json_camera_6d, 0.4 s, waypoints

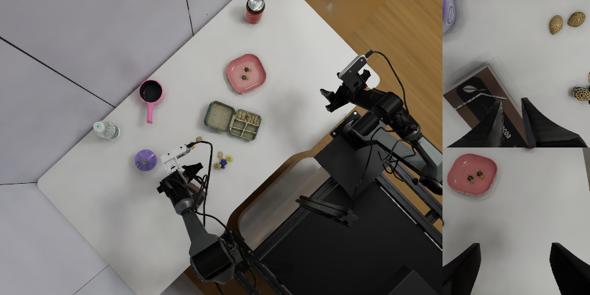R 343 -196 1221, -44 -40 80, 73 -68 5, 68. L -132 94 1344, 1 -3 100, 86 -51 -3, 20. Camera 1436, 0 -6 -100
{"right": {"position": [0.343, -0.196, 1.221], "rotation": [-0.528, -0.609, -0.592, 0.729, -0.682, 0.053], "gripper": 0.068}, "left": {"position": [-0.132, 0.094, 1.344], "rotation": [-0.507, -0.862, -0.025, 0.862, -0.507, -0.026], "gripper": 0.020}}

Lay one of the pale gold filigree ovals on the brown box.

{"right": {"position": [0.343, -0.196, 1.221], "rotation": [-0.532, -0.606, -0.592, 0.724, -0.688, 0.053], "gripper": 0.069}, "left": {"position": [-0.062, 0.084, 1.345], "rotation": [-0.968, -0.251, 0.006, 0.251, -0.968, 0.017], "gripper": 0.033}}
